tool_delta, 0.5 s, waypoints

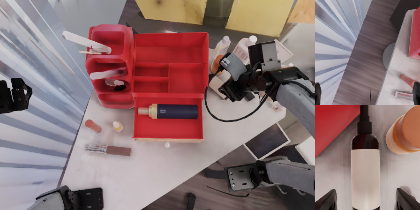R 237 718 286, -30 90 31, 71 -1 70, 62. L -355 502 177, -5 89 46, 99 0 11, 98. Camera 798, 0 96 28, 100 0 0

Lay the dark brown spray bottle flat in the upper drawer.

R500501533500500499501 L500500500500500500500
